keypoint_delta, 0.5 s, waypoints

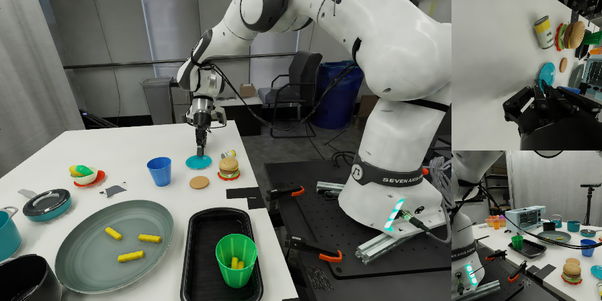R -117 431 775, -5 74 -67, -6 -68 -73, 13. Camera 449, -2 48 88, 100 4 0

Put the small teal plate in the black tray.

R503503493497493493499511511
